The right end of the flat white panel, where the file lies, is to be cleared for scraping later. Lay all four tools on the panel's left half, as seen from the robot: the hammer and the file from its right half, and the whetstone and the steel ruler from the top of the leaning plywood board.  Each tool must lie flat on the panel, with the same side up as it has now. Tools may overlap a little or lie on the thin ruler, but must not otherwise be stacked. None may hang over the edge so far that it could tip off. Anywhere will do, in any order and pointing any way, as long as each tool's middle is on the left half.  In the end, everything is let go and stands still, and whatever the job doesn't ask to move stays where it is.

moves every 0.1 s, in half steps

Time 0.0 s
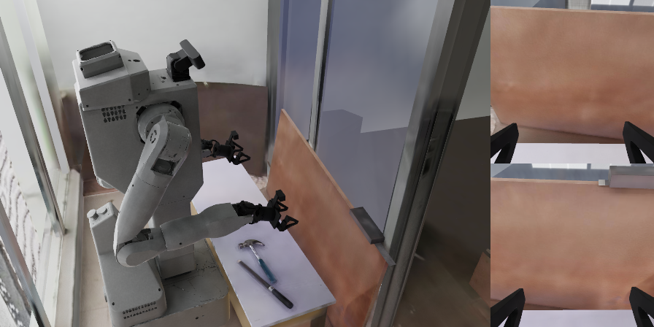C534 R547794590587536534536500407089e397781535 L501792701587536533536500407089e354780638

R507498499496496500500 L493500517500498500500
R514496503492490503500 L487506527499496502500
R529488499483484504500 L479508547499492502500
R543478496477480504500 L476508555497492501500
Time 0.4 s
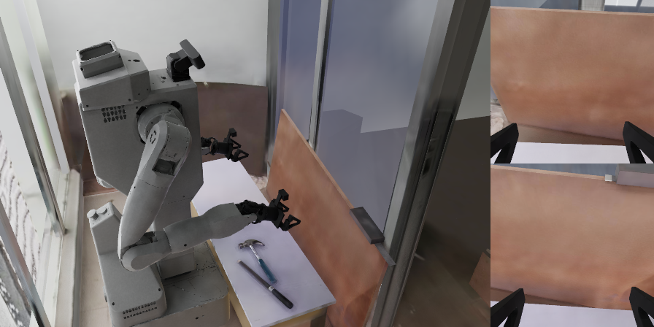C534 R549794590582543537543495410089e404782530 L498791708586536537539500408089e354780640

R556470495470472505500 L473508560497492501500e493500523
R563466493465468505500 L475508561499492502500e494500526
R569466489461464506484e662488387 L475510561499492502500
R574468487458462509484e683470378 L473510562499492502500
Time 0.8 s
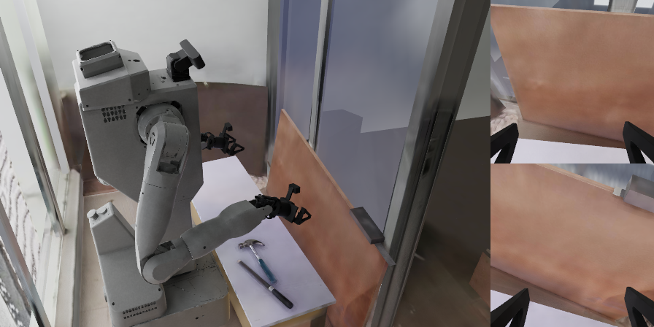C534 R558789588574553542558481421076e424782516 L492791722583536542545501411089e353781644

R582468484452458511492e707448368 L476508559498492499500
R588464486448454511500e728422361 L475508561498492499500
R597458479441450513500e752392358 L477508562497490501500
R606454472436446515500e769362356 L477506562497492501500
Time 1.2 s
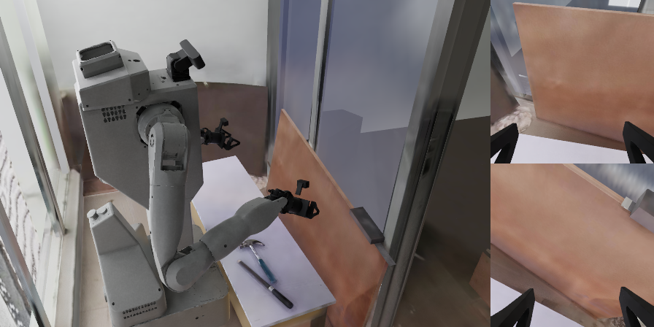C534 R565787589564562544571472435072e445777503 L486791735581536547550500414089e354781647

R616450465429444515500e785330361 L477506562497492501500
R626446456424440517500e796300371 L475508563499492502500
R636440445418438516500e800276388 L477510562499490502500
R648434433412436516500e796260408 L479510558498492499500
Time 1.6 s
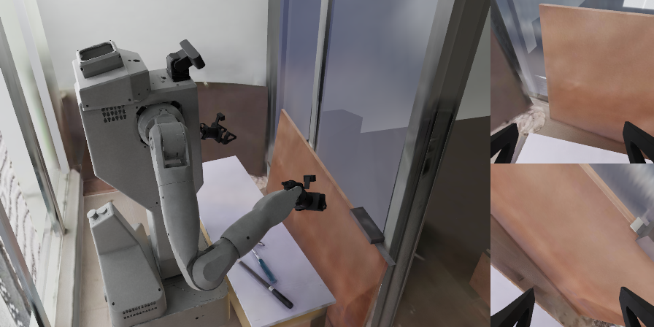C534 R572784592553571545583466456072e466768494 L481791748578536552556501417089e355782651

R657430421406434518500e789254431 L485508543498494499500
R666426410400432518500e781252456 L490508530
R673424397395430520500e770256477 L497508514
R682418386390428520500e761262500 L502510501
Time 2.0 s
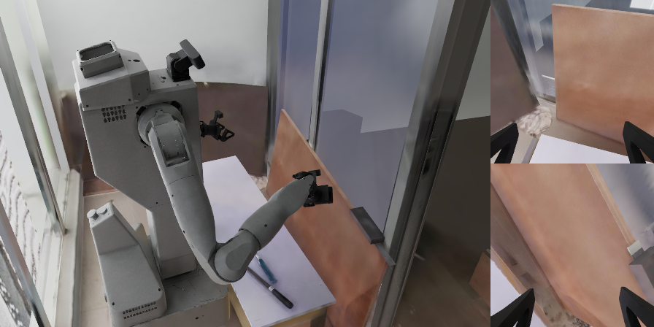C534 R578782596545578543589463475072e483758492 L478791754577536554557501418089e356782653

R685416374389432520500e746272511 L501510496
R686414366389434520500e731282522 L501510496
R677416360391440519500e710296524 L501510496
R668416356396446518500e690308525 L501510496
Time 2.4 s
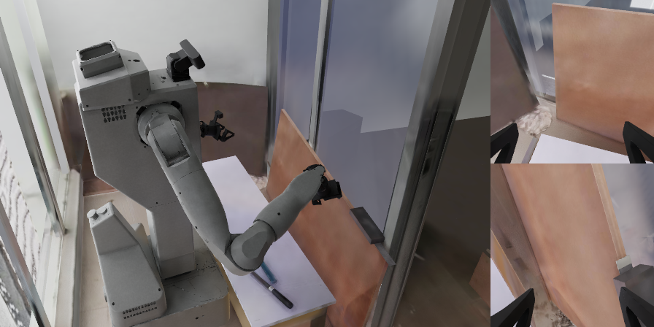C534 R585781597537585538592462495072e496750494 L478792754576536554557501418089e356782653

R655418356403454515500e666324522 L501506498
R641422359412462514500e644340517
R626426363422470512500e621358515
R611430374432478509500e601376511
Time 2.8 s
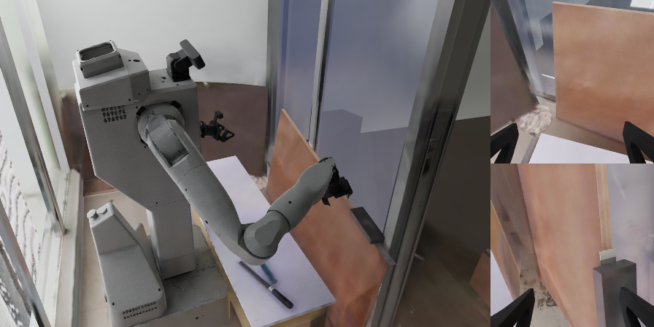C534 R592778593531591527593465512072e506741495 L478792754576536554557500418089e356782653

R593436387443484507500e581394507
R578442404454490507500e563414504
R559450423466494504500e546434503
R543462446478496502500e530454501
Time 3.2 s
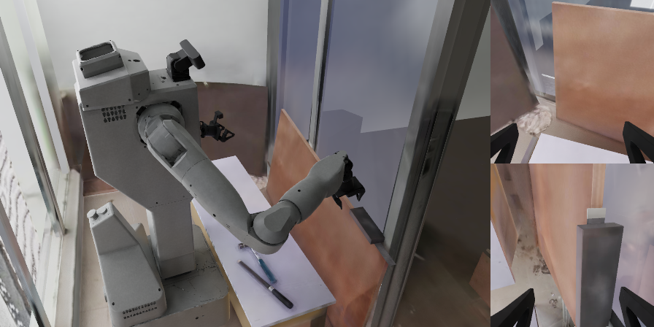C534 R601773582527596510593471524072e514732496 L478792754576536553557500418089e356782653

R526474474489500500500
R509490495
R495508502
R491512505
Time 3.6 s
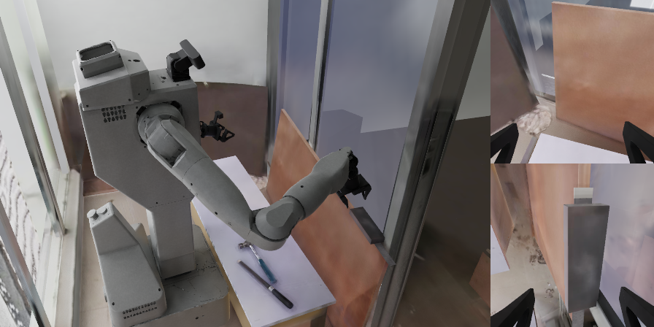C534 R604769579529596507592471525072e516728496 L478792754576536553557500418089e356782653

R494506504
R497506503
R497506501
R497506501
R497506501
R497504501
R497504501
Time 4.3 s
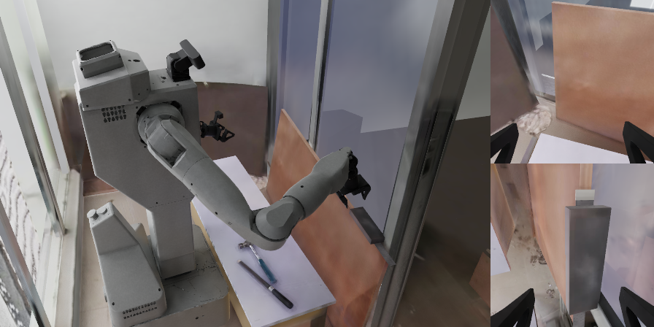C534 R604770579528596507592471525072e516729496 L478792754576536553557500418089e356782653

hold
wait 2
R509510495
R517518490
R536534480500502500500
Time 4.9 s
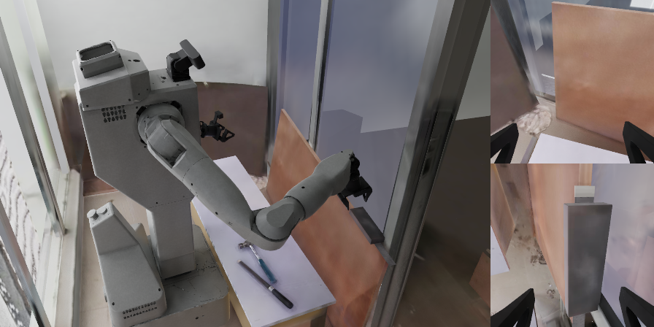C534 R606772578527596507593472525072e516729497 L478792754576536553557500418089e356782653

R547542476500504500500
R544548477
R535546482
R519538490
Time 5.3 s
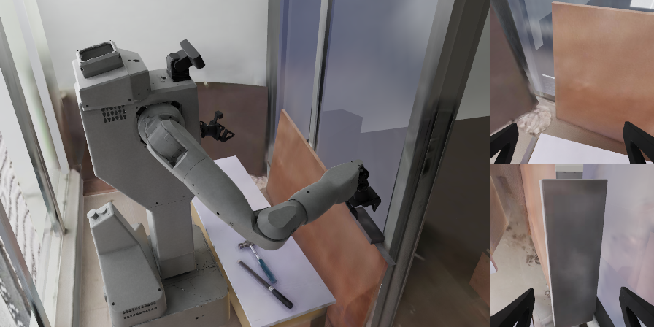C534 R614781573527596506593472523072e517732500 L478792754576536553557500418089e356782653

R507530499
R501516503
R501504503
hold
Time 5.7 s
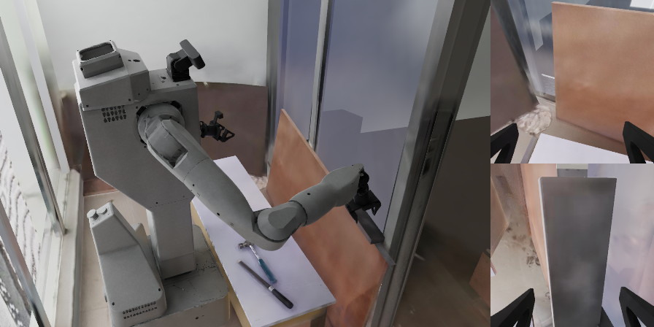C534 R614784574527596506593472523072e516733501 L478792754576536553557500418089e356782653

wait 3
R505508498
R510518497
R510526496
R507530499
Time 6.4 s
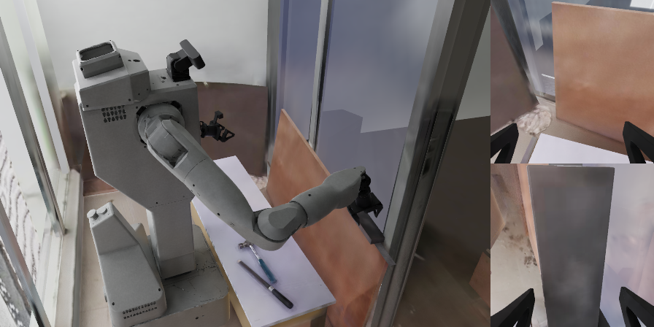C534 R616787573528596506593472523072e516734502 L478792754576536553557500418089e356782653

R502522501
R502520501
R501518503
R501520503
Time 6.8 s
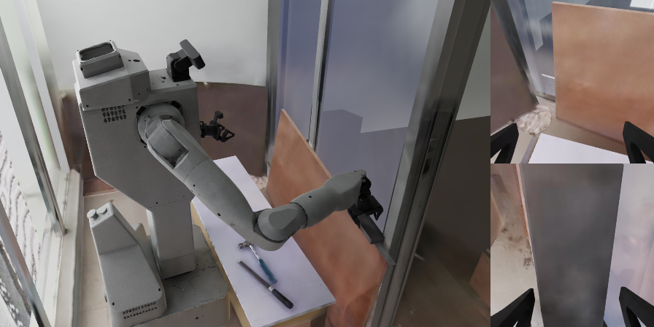C534 R617790573528596507593472523072e516735503 L478792754576536553557500418089e356782653

R499518502
R499518502
R500516500
R500516500
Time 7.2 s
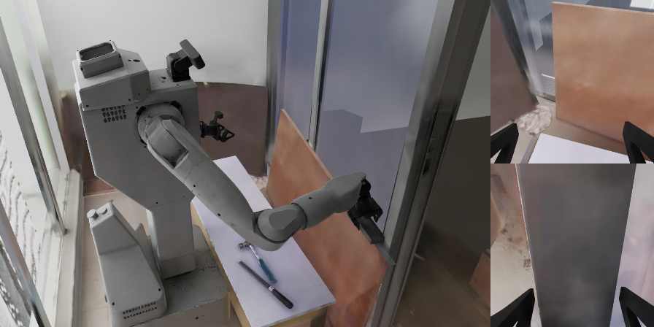C534 R617793573527596507593472523072e516736503 L478792754576536553557500418089e356782653

R500512500500500500460
R499506502500500500460
R499502502500500500460
R499502502500500500460
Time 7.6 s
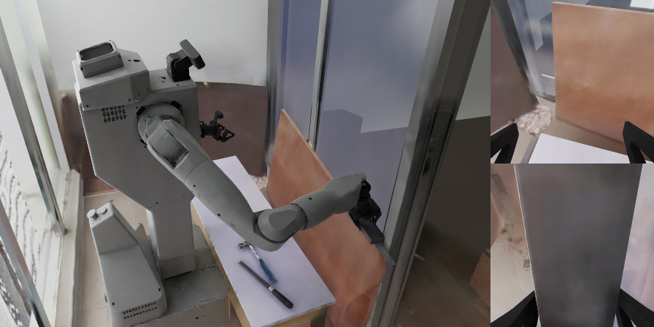C534 R617794573527596507593472523062e516737503 L478792754576536553557500418089e356782653

R499502502500500500460
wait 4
R497484501
R496466500
R477448519
R457438537
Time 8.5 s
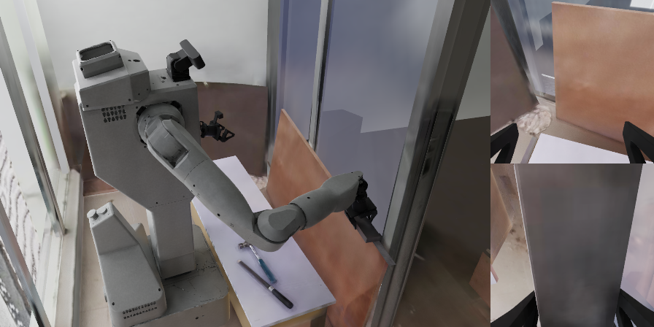C534 R611792575524597505594475523062e516737503 L478792754576536553557500418089e356782653

R440440569502498494490
R427454589503496493490
R411482598501486496490
R403504601500478500490
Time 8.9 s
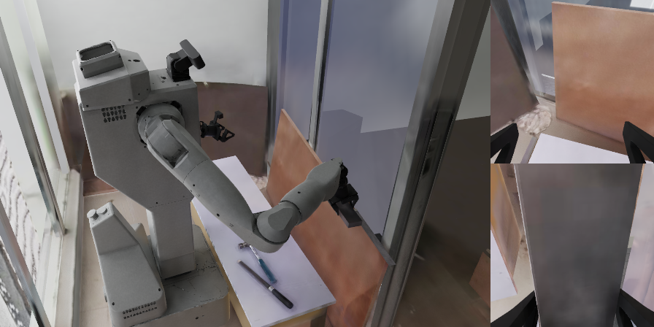C534 R595789591525597507592474528062e515738503 L478792754576536553557500418089e356782653

R406514600500472500490
R413514599501470496490e492538531
R415512597501470496490e492540536
R410516600501470498490
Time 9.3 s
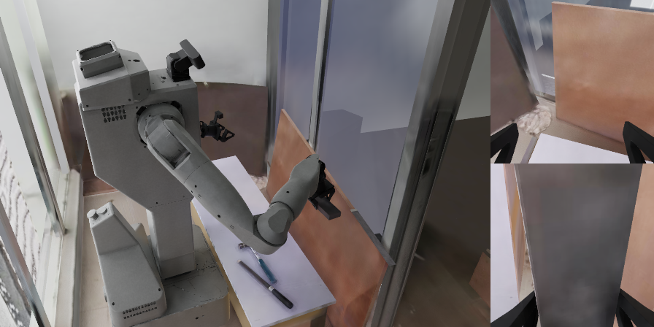C534 R576796609522597510585476546062e513745508 L478792754576536553557500418089e356782653

R405518602500468500490
R411514602503468497490
R416512602503468497490
R414512601503468497490
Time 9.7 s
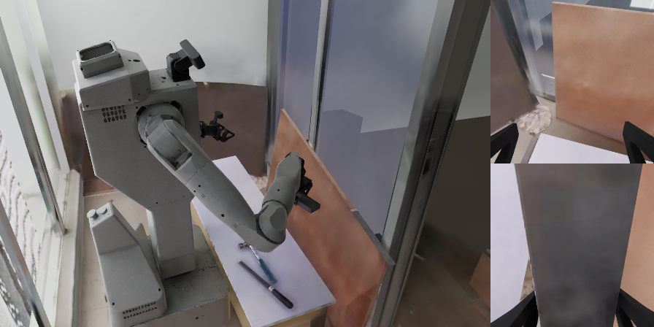C534 R556804627518597513574478564062e512751517 L478792754576536553557500418089e356782653

R411514604501470498490
R412510607503470499490e497536572
R415508608503468497490e495534578
R413512607503468497490
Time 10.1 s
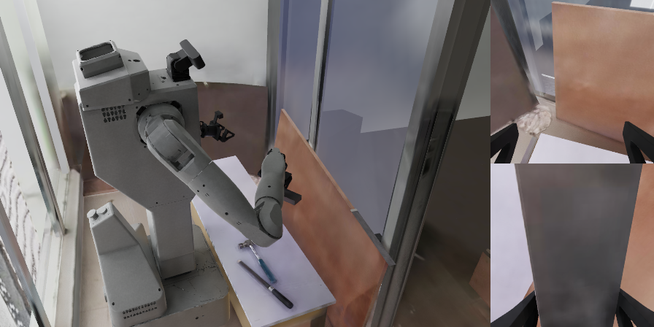C534 R537810646514598516558479578062e511758530 L478792754576536553557500418089e356782653

R407520603502470501490
R409516603502470501490
R416510606503470497490
R417512609503470497490
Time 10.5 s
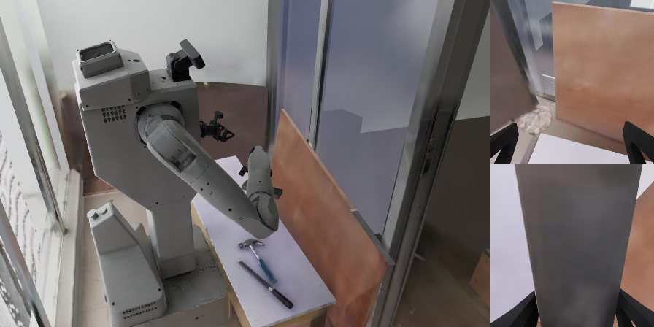C534 R517818663509598517541481589062e508764546 L478792754576536553557500418089e356782653

R415512610503470499490
R413512609503468499490
R413512609504468500490
R411512609504470500490
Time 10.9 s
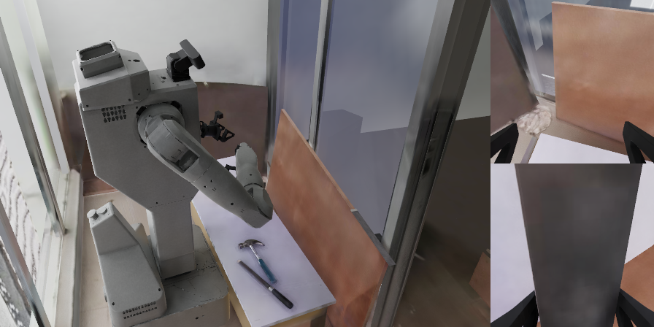C534 R498825681504598517521482596062e504768564 L478792754576536553557500418089e356782653

R411514609503470499490
R408514610503470499490
R414522606503472499490
R421530600504474500490
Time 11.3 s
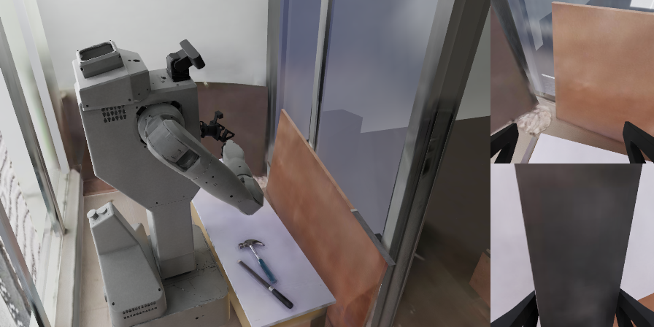C534 R480833699500599517501483599062e496770582 L478792754576536553557500418089e356782653

R455548564503484499490
R481564531502494501490
R501558507
R512546498
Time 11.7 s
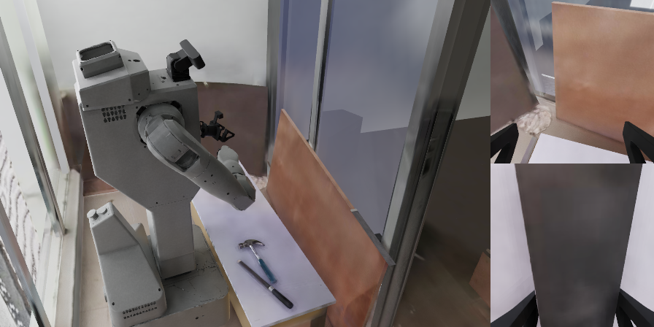C534 R474846704499598517497483598062e489771590 L478792754576536553557500418089e356782653

R509524504
R506514513
R504510506501500498522
R508506501501500498522
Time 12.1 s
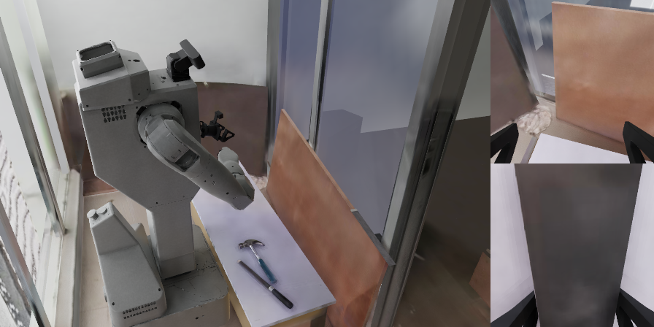C534 R475847707499598520496480598070e488771591 L478792754576536553557500418089e356782653

R509504499501500498521
R509506489
R512508487
R512508487
R511508489
R510508487
R512508487
R512508487
R512508487
R510508487
R509508489
R509508489
R511508489
R510490485
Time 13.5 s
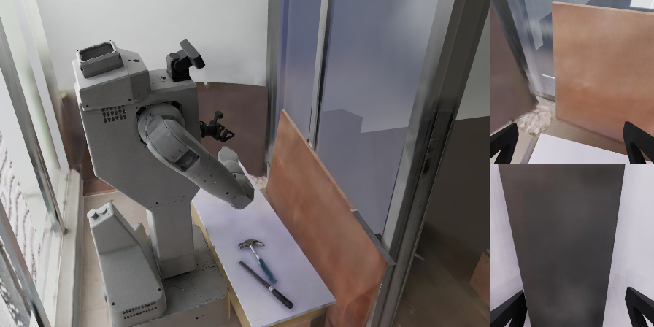C534 R475846708499598520496480598082e489771591 L478792754576536553557500418089e356782653

R509472482
R513438477
R515408480503502499500
R550404457503512499500
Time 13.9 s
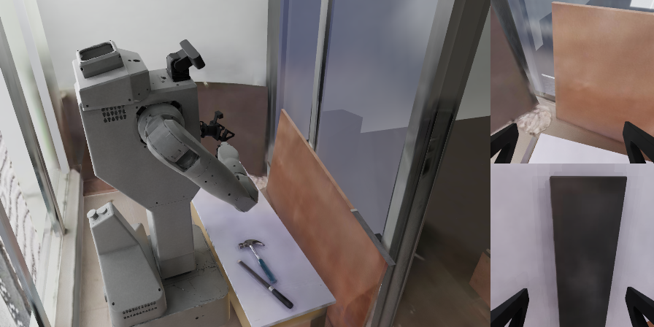C534 R474835702498598518497481598083e493770585 L478792754576536553557500418089e356782653

R583418432503522499500
R607446407499528497468
R615464396497530497468
R610466398498528499481
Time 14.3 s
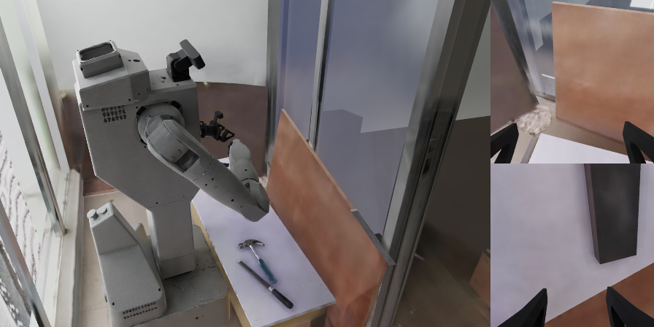C534 R493824686502598518515482597049e503768569 L478792754576536553557500418089e356782653

R606460403500528500500
R608460403500530500500
R606460403498530499500
R607462401499528497500
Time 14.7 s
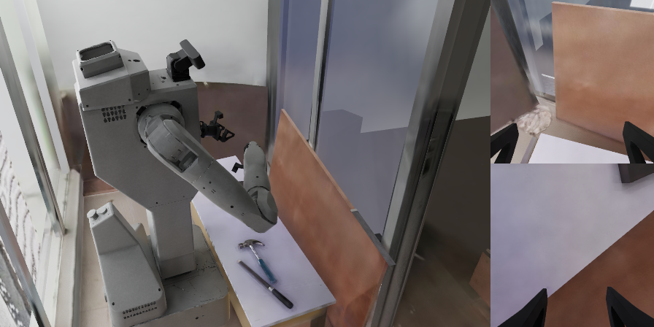C534 R513816668505598517534482592050e509764550 L478792754576536553557500418089e356782653

R604462402499528497500
R604460402498530499500
R604460402498530499500
R602460401500528500500
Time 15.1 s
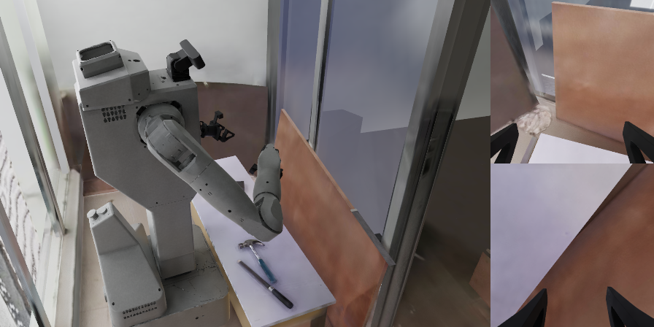C534 R532809650508598516552482584050e512758535 L478792754576536553557500418089e356782653

R602460401498528499500
R603460399498530499500
R602460401499530497500
R602458403499530497500
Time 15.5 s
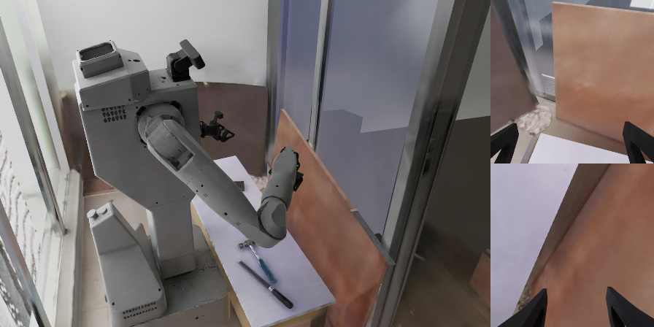C534 R552801632511598513567483572050e514752521 L478792754576536553557500418089e356782653

R602460401498530499500
R600462402498528499500
R605458400498530499500
R605456400498530499500
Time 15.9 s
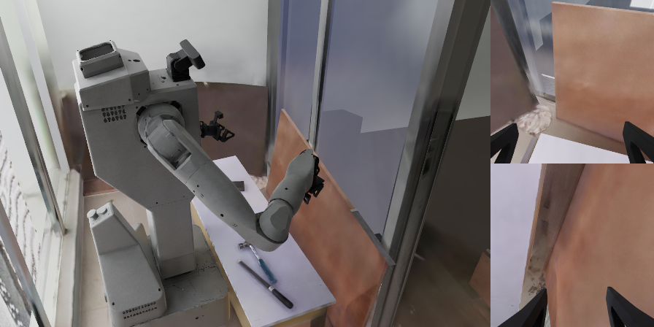C534 R571794613513599510580484558050e515745511 L478792754576536553557500418089e356782653

R606456403499530497500e513452458
R604456404499530497500e513452462
R607450401499530497500
R603454406498528499500
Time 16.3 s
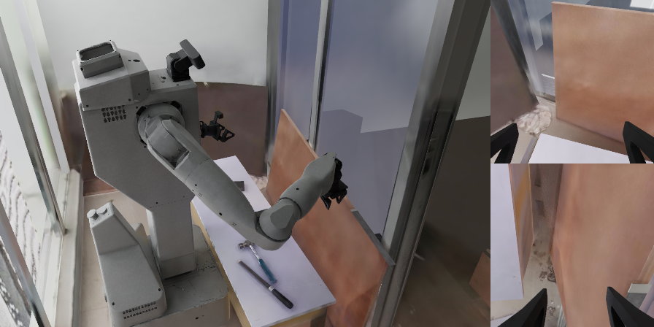C534 R590787595514599507590484541050e517737505 L478792754576536553557500418089e356782653

R599456410498528499500
R580462429501522498500
R564466444501518498500
R544476462500512500500
